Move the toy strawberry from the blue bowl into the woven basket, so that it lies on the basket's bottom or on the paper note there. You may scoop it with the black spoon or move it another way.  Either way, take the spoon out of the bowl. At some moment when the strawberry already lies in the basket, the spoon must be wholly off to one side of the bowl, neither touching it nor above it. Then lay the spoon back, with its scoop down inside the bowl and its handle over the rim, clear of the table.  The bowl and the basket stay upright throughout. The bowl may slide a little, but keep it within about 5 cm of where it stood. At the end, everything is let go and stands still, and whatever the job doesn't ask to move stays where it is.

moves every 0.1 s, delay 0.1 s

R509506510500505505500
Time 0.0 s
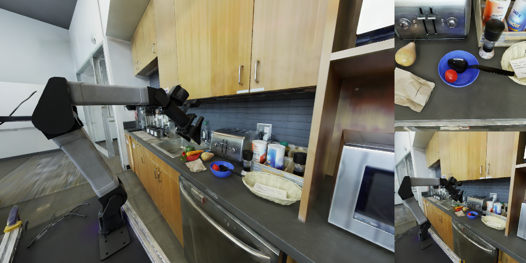C511 R497540388560565545562498421074

R518513520499510509500
R519516520499510510500
R518528521497512514493
R518531520496515516493
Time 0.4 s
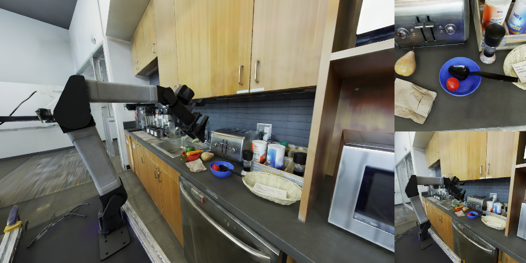C511 R504541395559568543556503417068

R518526520496514515500
R517530520496515517500
R514535517495516519500
R511534514494515518500
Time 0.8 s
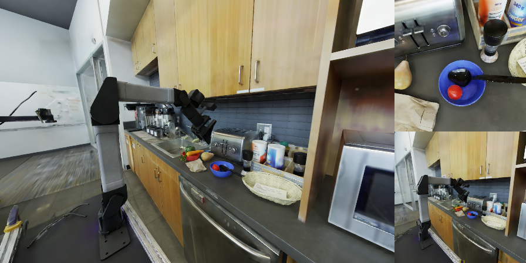C511 R513544404557574537545510411067

R510539515493515519493
R509542515493516521493
R508539513493515519500
R507543511493515520500
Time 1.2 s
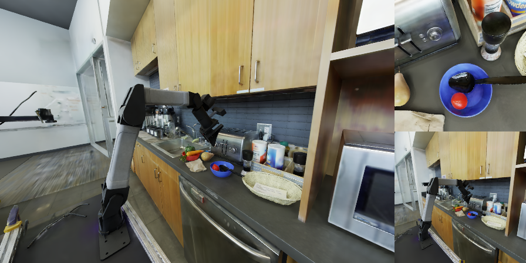C511 R521550413551580530531516406061

R503544507492515520500
R503543506492514519500
R498538499492511517500
R494537494492510516494
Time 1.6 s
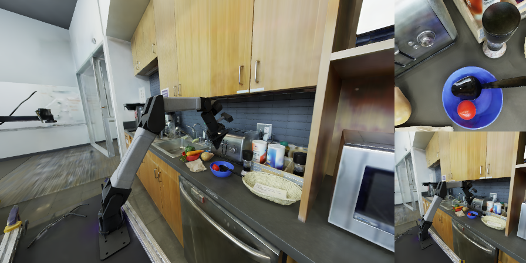C511 R526558419545586525518518403059

R493535492492509515494
R494533494493508513500
R494534495493507513500
R493534493493506513500
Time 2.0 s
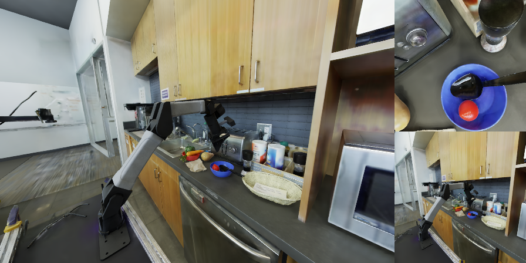C511 R527561420540589521511518402053

R494532493494506512500
R494531492494506512500
R494530492494505512500
R496529492494505511500
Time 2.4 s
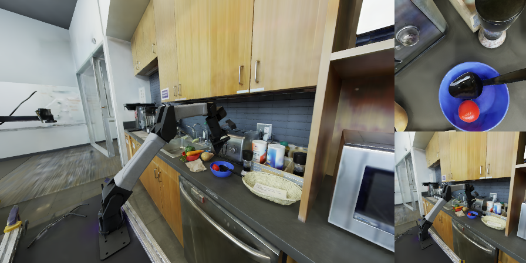C511 R528564421538591519507517402053

R494527491494504510500
R492525489494504510500
R491523489494503509500
R492522490495502509500
